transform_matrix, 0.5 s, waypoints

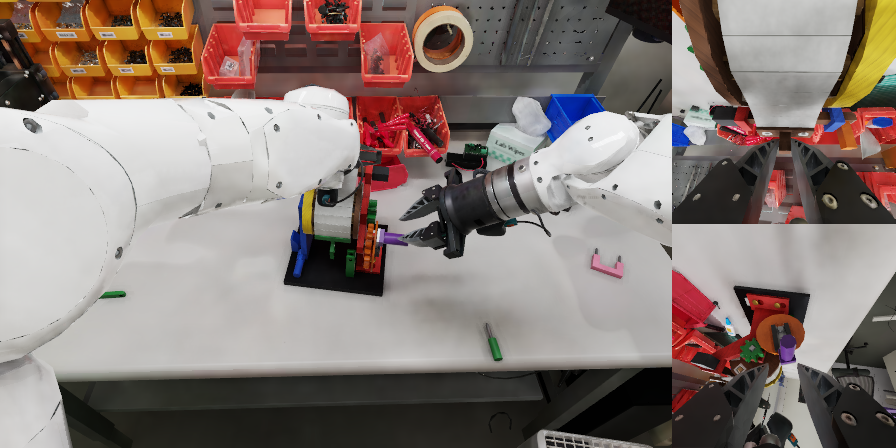R 530 -27 186, 18 70 -69, -98 5 -20, 34. L 662 89 219, 75 -3 -66, 4 100 1, 13. Camera 85 38 672, 67 7 -74, 10 -99 0
right matrix: 0.111 -0.978 0.179 0.530 -0.708 0.049 0.704 -0.027 -0.697 -0.205 -0.687 0.186; gripper: 0.034
left matrix: -0.660 0.043 0.750 0.662 0.032 0.999 -0.029 0.089 -0.750 0.005 -0.661 0.219; gripper: 0.013

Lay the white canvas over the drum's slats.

right matrix: 0.111 -0.978 0.179 0.530 -0.707 0.049 0.706 -0.027 -0.699 -0.205 -0.685 0.186; gripper: 0.033
left matrix: -0.692 0.042 0.720 0.663 0.031 0.999 -0.028 0.091 -0.721 0.003 -0.693 0.209; gripper: 0.000
